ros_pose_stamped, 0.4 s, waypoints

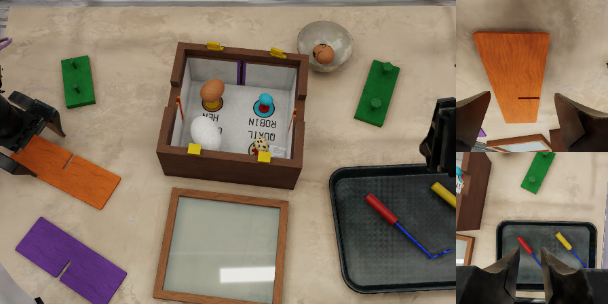R 275 -311 242, 70 4 -71, 7 -100 1, 29. L 360 371 34, 2 0 -100, 89 -46 2, 90. Camera 0 2 855, 40 0 -92, -1 -100 0
right_pose: {position: {x: 0.2746, y: -0.3113, z: 0.2421}, orientation: {x: -0.925, y: -0.033, z: -0.379, w: 0.011}}
right_gripper: {position: 0.0294}
left_pose: {position: {x: 0.3596, y: 0.3709, z: 0.0343}, orientation: {x: 0.854, y: 0.519, z: 0.011, w: 0.006}}
left_gripper: {position: 0.0898}

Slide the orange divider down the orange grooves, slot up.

right_pose: {position: {x: 0.2746, y: -0.3113, z: 0.2420}, orientation: {x: -0.925, y: -0.032, z: -0.379, w: 0.011}}
right_gripper: {position: 0.0299}
left_pose: {position: {x: 0.3523, y: 0.3680, z: 0.0231}, orientation: {x: 0.855, y: 0.519, z: -0.003, w: 0.002}}
left_gripper: {position: 0.0897}
